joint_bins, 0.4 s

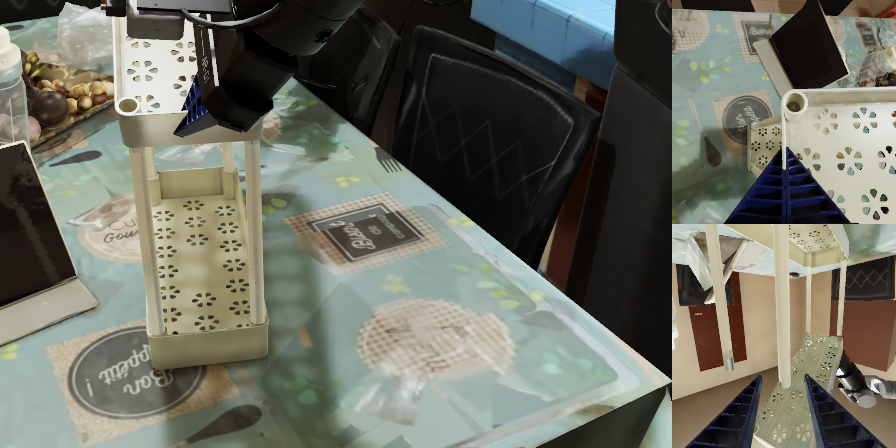R joints -31 -51 23 -62 -150 55 -14, 518 -205 240, 56 81 -18, -82 57 0, 45. L joints -78 58 -52 -64 91 58 64, 618 188 306, 54 -38 -75, -5 -91 42, 2. Camera 653 883 655, -21 -81 -55, -97 24 3

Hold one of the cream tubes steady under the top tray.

128 128 128 128 128 128 128 111 130 126 126 126 125 124 124 0
